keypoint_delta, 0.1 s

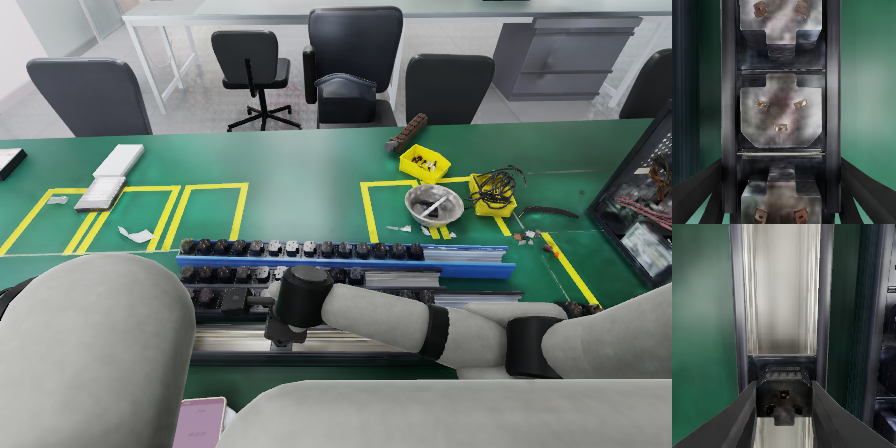R -102 591 287, -27 96 -1, 0 1 100, 32. L -420 622 286, 43 90 -1, 0 -1 -100, 62. Base. Camera 670, 0 72 70, 100 0 0

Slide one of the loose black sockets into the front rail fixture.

R477500500499500505500500496 L500498501502501542501500462 B500500500
